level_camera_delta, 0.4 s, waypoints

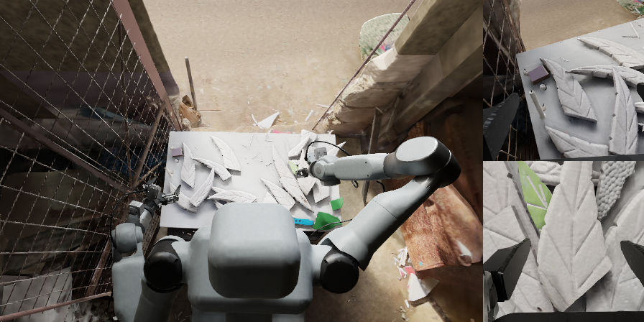R 276 1316 371, -3 98 20, 99 0 17, 83. L -301 1172 301, 26 58 77, 95 -2 -31, 100. Camera 1389, -1 95 31, 100 1 0

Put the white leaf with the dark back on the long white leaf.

R499537501501498501499
